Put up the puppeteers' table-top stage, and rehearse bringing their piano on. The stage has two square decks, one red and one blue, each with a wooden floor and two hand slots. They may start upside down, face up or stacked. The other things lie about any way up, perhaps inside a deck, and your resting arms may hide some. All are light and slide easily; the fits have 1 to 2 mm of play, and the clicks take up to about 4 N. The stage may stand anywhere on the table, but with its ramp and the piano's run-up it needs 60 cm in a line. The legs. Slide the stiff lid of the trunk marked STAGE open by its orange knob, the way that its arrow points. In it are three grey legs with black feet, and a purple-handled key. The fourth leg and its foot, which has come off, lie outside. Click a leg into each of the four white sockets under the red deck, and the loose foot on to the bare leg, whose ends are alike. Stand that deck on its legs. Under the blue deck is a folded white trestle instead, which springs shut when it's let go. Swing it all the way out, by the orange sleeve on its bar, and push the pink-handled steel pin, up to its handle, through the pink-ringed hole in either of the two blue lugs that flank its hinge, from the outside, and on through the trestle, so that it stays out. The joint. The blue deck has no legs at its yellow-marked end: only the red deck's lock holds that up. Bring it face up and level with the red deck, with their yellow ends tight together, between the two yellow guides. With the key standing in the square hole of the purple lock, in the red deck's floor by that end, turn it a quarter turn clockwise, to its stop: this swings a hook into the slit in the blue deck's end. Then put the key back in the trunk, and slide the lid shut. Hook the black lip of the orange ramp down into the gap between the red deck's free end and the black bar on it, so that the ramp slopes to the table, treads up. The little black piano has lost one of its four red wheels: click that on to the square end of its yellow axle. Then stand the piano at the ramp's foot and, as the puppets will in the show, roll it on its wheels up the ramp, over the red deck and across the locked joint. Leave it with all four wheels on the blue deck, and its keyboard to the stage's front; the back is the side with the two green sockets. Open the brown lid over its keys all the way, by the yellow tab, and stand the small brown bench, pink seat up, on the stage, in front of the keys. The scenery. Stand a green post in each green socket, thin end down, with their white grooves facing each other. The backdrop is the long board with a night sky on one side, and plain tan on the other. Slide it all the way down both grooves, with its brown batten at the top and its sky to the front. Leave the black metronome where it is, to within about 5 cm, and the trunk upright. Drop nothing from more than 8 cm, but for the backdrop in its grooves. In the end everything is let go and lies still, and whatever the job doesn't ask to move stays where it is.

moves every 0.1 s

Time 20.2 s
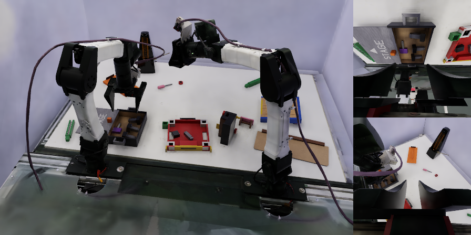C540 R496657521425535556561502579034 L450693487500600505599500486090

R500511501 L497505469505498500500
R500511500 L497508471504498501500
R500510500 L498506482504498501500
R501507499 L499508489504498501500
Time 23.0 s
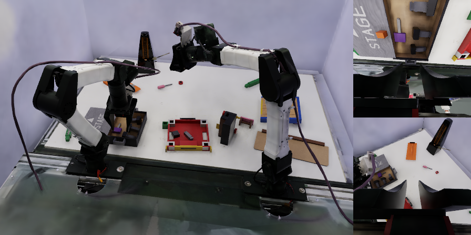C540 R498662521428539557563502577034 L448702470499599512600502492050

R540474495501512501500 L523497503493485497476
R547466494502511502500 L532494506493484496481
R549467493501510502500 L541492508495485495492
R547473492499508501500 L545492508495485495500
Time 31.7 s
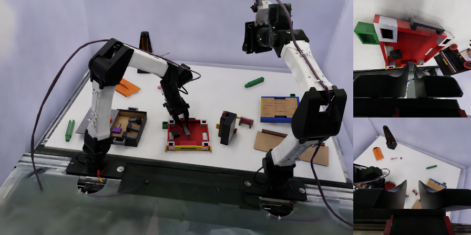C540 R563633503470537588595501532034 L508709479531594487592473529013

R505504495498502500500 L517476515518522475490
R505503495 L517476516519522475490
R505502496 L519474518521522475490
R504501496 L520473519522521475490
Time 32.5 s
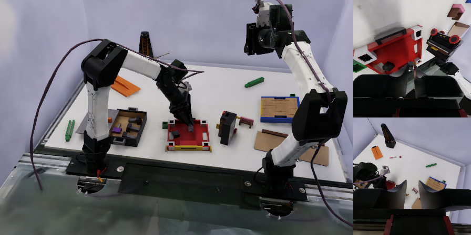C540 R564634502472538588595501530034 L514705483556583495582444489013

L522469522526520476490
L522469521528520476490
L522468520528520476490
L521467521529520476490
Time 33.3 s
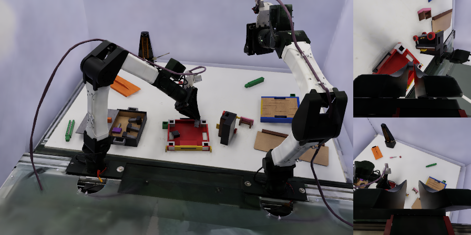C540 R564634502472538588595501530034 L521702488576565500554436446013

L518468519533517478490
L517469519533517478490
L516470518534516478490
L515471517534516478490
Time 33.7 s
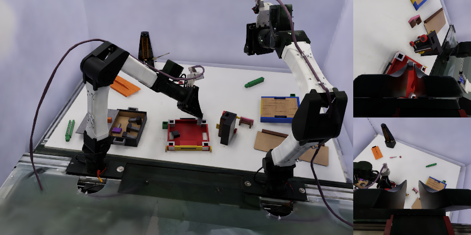C540 R564634502472538588595501530034 L524701491585553502536445424013

L514474516535516479490
L513475515535515479490
L512478515535515480490
L510483514535514481490
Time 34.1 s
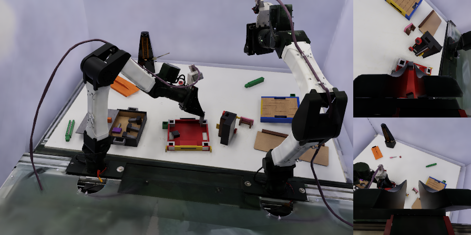C540 R564634502472538588595501530034 L526700492591541502519461410013

L509486513535513481490
L507488512535512481490
L507488511536512481490
L507487511530509484490
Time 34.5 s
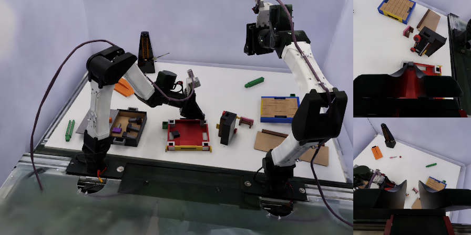C540 R564634502472538588595501530034 L526704492595531500507481402013

L507485511524507486490
L506485512519504489490
L505487513516502490490
L504489513514501491490
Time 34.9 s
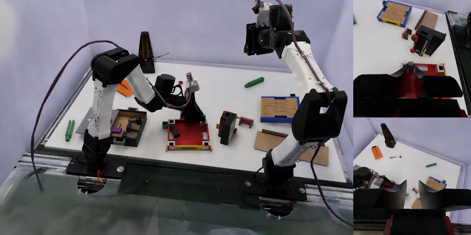C540 R564634502472538588595501530034 L527705492596526498501489401013

L503490512512501492490
L503489512511501493490
L502487512511500494490
L502487513510500495490
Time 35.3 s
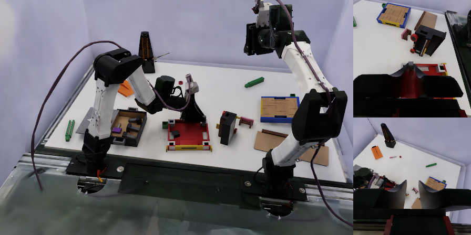C540 R564634502472538588595501530034 L527705492597524498500491400013

L501487513510499495490
L502487512510499495490
L502487513509499495490
L501488512508499495490
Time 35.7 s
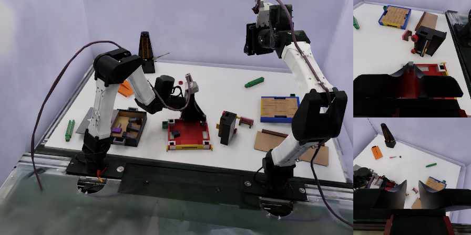C540 R564634502472538588595501530034 L527705493597523498500495400013

L501489510506499496490
L502492506504500497490
L503495502
L502498500
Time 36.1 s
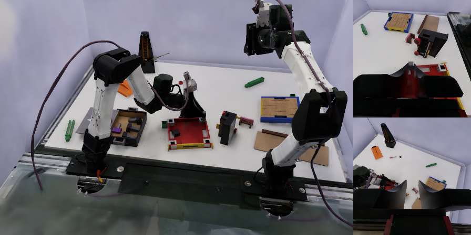C540 R564634502472538588595501530034 L527703495598520500500500400013

L502499499
L502500499
hold
hold
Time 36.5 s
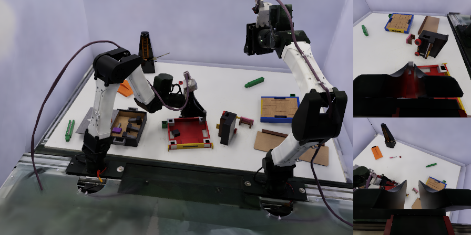C540 R564634502472538588595501530034 L528702496598519501500501400013

L500502498
L500502497
L500503497
L500502498
L499502498
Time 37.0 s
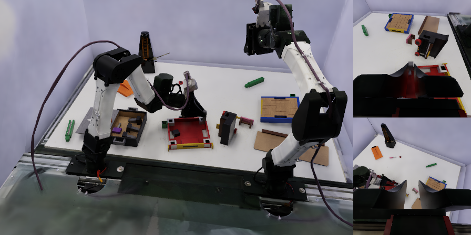C540 R564634502472538588595501530034 L528702496598520500500501400013

L499502499
hold
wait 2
L499499502500498500490
L499499505500496500490
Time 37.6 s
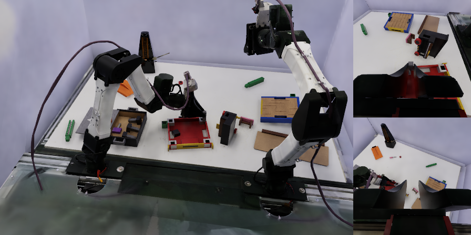C540 R564634502472538588595501530034 L528702495598520500500500400013

L499499505500496500490
L498498508500495500490
L497498510501494500490
L497498512501493500490
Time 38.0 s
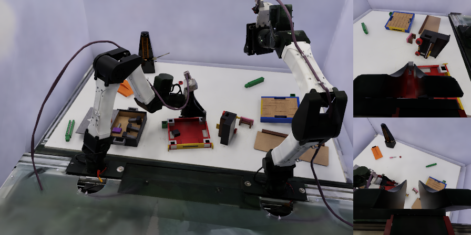C540 R564634502472538588595501530034 L528702496598520502502499400013

L496497513502492500490
L497497512502493500490
L497497510502494500490
L497496508501496499490
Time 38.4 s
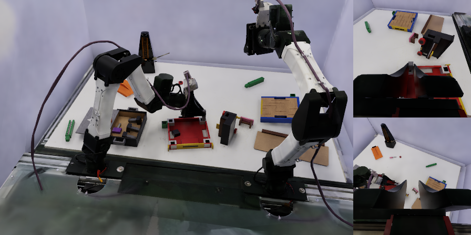C540 R564634502472538588595501530034 L527703498598521506506499400013

L497496506501496499490
L497496506501497499490
L497496506502497499490
L498496505502498499490
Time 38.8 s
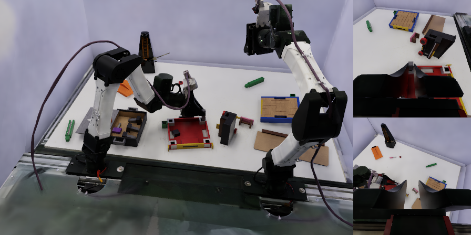C540 R564634502472538588595501530034 L527703499597521507508499400013

L498496503
L499496501
L500496500
L500497499
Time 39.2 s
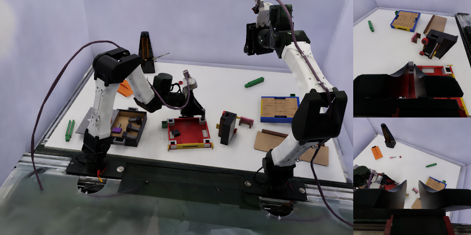C540 R564634502472538588595501530034 L527703499597521508509500400013

L500497499
L499498499
L499499499
hold
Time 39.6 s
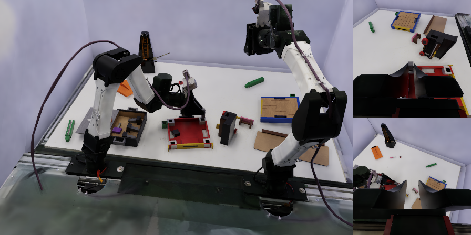C540 R564634502472538588595501530034 L527702499598520509509500400013

L500498499
L500498499
L500498499
hold
hold
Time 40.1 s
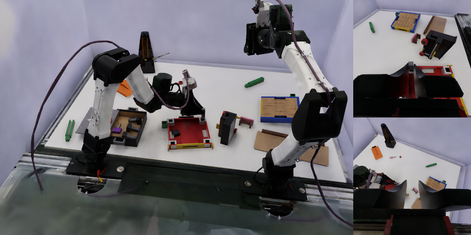C540 R564634502472538588595501530034 L527702499598520509509500400013

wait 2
L500503500
L500505500
L500506500
L500508500
L500510500
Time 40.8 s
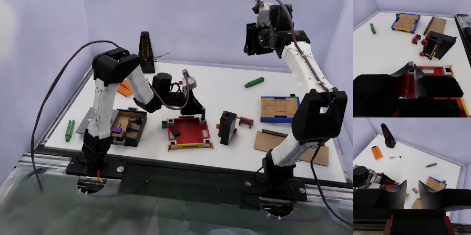C540 R564634502472538588595501530034 L527701499598519509509501400013

L500512500
L499515499
L499517499498500503490
L499518499498500503490
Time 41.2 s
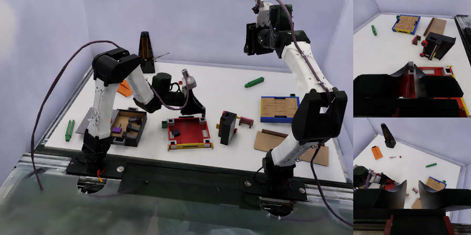C540 R564634502472538588595501530034 L527700500598518509509503400013

L499518499498500503490
L499518499498500503490
L499518499498500503490
L499517499498500503490
L499515499498500503490
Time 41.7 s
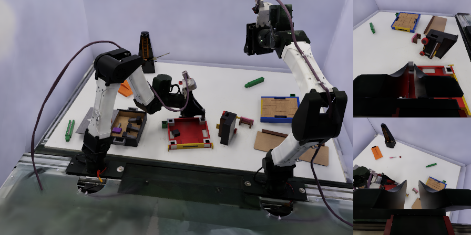C540 R564634502472538588595501530034 L527703499598520509509501400013

L500508500
L500503500
hold
hold
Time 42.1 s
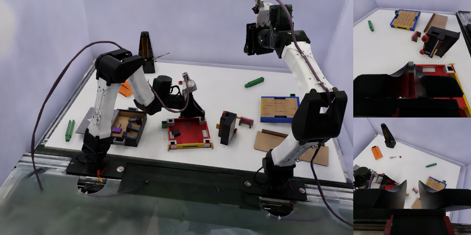C540 R564634502472538588595501530034 L526705499598520509509501400013

L500504500
L500507500
L500510500
L500510500
L500509500
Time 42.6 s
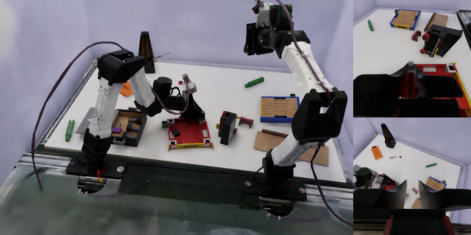C540 R564634502472538588595501530034 L527706499598520509508502400013

L499511500
L499513499
L499511499
L499510498
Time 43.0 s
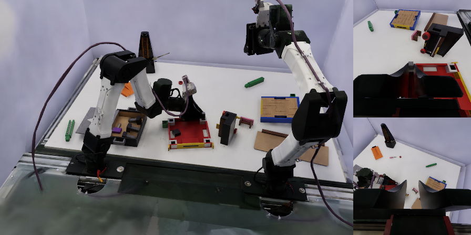C540 R564634502472538588595501530034 L527707500598518508508503400013

L498510498498499503490
L497510499497499503490
L497510499497499503490
L497510499497499503490
L497510498497499503490
L497510499497499503490
L497510499497499503490
L497509499497499503490
L497509499497499503490
L497509499497499503490
L498509499497499503490
L498509498497500503490
L498509499497499503490
L498508499498499502490
L498508499498499502490
L498508499498499502490
L498507499498499502490
L498508499498499502490
L498508499498499502490
L498508499498499502490
L498508499498499502490
